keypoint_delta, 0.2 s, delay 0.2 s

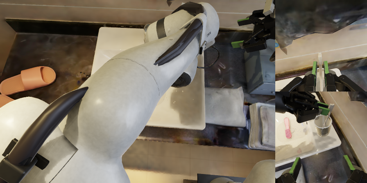R 314 633 440, -72 64 27, 36 0 93, 91. L 165 641 513, 24 41 88, 97 -1 -26, 18. Camera 918, -4 94 34, 100 4 0

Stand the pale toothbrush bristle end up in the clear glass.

R500500500501500504498500496 L500501500530499491470499507
